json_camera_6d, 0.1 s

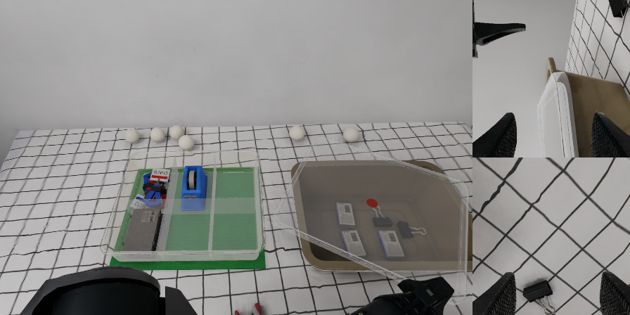R 511 140 425, 3 68 73, 74 48 -48, 50. L 271 195 410, 90 -22 39, -11 73 67, 44. Camera 546, -3 -69 -73
{"right": {"position": [0.511, 0.140, 0.425], "rotation": [0.672, -0.553, 0.492, 0.740, 0.476, -0.476], "gripper": 0.050}, "left": {"position": [0.271, 0.195, 0.410], "rotation": [0.430, 0.645, -0.632, -0.111, 0.732, 0.672], "gripper": 0.044}}

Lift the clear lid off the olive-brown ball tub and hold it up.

{"right": {"position": [0.512, 0.140, 0.425], "rotation": [0.672, -0.554, 0.491, 0.740, 0.476, -0.476], "gripper": 0.050}, "left": {"position": [0.295, 0.191, 0.424], "rotation": [0.431, 0.652, -0.623, -0.135, 0.730, 0.670], "gripper": 0.044}}
